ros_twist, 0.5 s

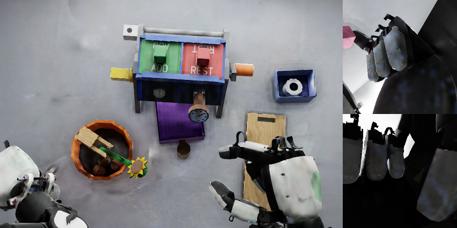R 351 -42 174, 17 98 -3, -94 16 -31, 35, tips 44 104 69, 46 44 74, 27 74 5, 40 74 -9, 51 73 -27. L 314 281 19, 46 -29 -84, 53 85 -1, 16, tips 36 -93 67, 35 -50 69, 12 -75 5, 24 -76 -10, 38 -78 -26. Camera 229 24 890, 27 3 -96, 11 -99 0

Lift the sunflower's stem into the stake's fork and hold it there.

right_twist: {linear: {x: 0.000, y: 0.000, z: 0.000}, angular: {x: 0.00, y: 0.00, z: 0.00}}
right_gripper: {position: 0.041}
right_thumb: {thumb_x: 0.000, thumb_y: 0.000, thumb_z: 0.000}
right_index: {index_x: 0.000, index_y: 0.000, index_z: 0.000}
right_middle: {middle_x: 0.000, middle_y: 0.000, middle_z: 0.000}
right_ring: {ring_x: 0.000, ring_y: 0.000, ring_z: 0.000}
right_little: {little_x: 0.000, little_y: 0.000, little_z: 0.000}
left_twist: {linear: {x: 0.000, y: 0.000, z: 0.045}, angular: {x: 0.00, y: -0.01, z: 0.00}}
left_gripper: {position: 0.000}
left_thumb: {thumb_x: 0.000, thumb_y: 0.000, thumb_z: 0.000}
left_index: {index_x: 0.000, index_y: 0.000, index_z: 0.000}
left_middle: {middle_x: 0.000, middle_y: 0.000, middle_z: 0.000}
left_ring: {ring_x: 0.000, ring_y: 0.000, ring_z: 0.000}
left_little: {little_x: 0.000, little_y: 0.000, little_z: 0.000}
